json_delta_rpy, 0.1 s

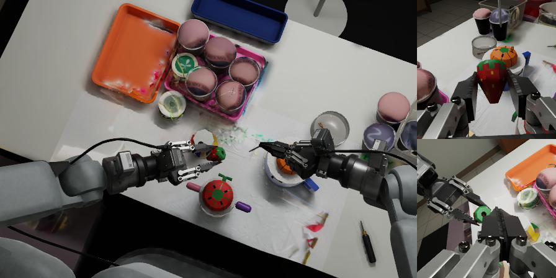R 373 6 250, 0 95 -32, 84 -17 -51, 3. L 327 96 191, 54 -74 -40, -80 -60 2, 30. Camera 141 41 1317, 19 7 -98, 36 -93 0

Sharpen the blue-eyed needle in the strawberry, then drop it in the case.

{"right": {"position": {"x": 0.1, "y": 2.0, "z": -0.7}, "rotation": {"roll": 0.0, "pitch": -0.2, "yaw": 0.1}, "grip": 0.00}, "left": {"position": {"x": -0.4, "y": 4.1, "z": -2.9}, "rotation": {"roll": 0.5, "pitch": 0.4, "yaw": -0.2}, "grip": 0.00}}
